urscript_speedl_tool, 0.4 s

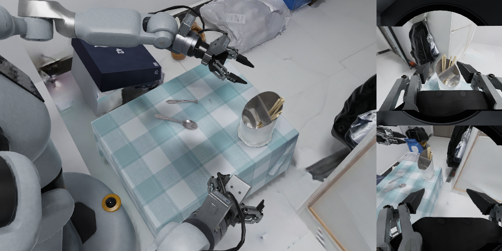R 142 783 291, 52 60 61, 77 -1 -64, 98. L 181 789 653, 89 25 -38, -40 0 -92, 68. Camera 1042, 0 86 51, 100 0 0

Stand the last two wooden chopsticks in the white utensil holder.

speedl(in_tool([0.000, 0.000, 0.000, 0.00, 0.00, 0.00]), a=5) # right
rq_move(0) # right
speedl(in_tool([0.017, 0.003, -0.054, 0.00, 0.00, 0.00]), a=5) # left
rq_move(75) # left
